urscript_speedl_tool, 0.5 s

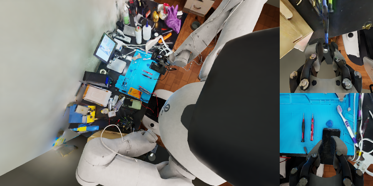R 135 778 339, -55 81 21, 36 0 93, 17. L -23 832 -235, -29 95 -8, 70 27 66, 11. Camera 895, 0 99 11, 100 0 0

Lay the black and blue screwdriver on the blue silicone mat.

speedl(in_tool([0.000, 0.000, 0.000, 0.00, 0.00, 0.00]), a=5) # right
rq_move(219) # right
speedl(in_tool([0.055, 0.051, -0.021, -0.04, 0.00, -0.07]), a=5) # left
rq_move(255) # left
